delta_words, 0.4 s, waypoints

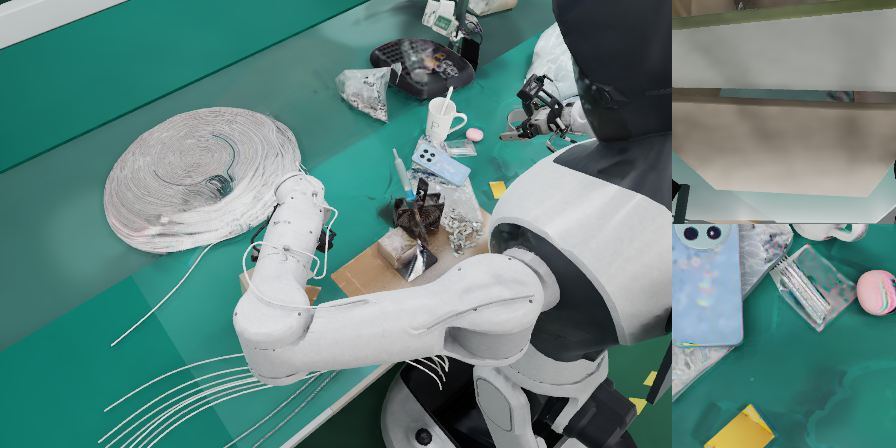R 450 902 922, -65 56 52, 59 -5 80, 120. L -142 960 498, -30 94 -16, 51 1 -86, 98. Camera 1106, 0 83 56, 100 0 0

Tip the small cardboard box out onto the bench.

L right 57 up 5 away 27 tipnear 12 cw 11 tipleft 25 close 11
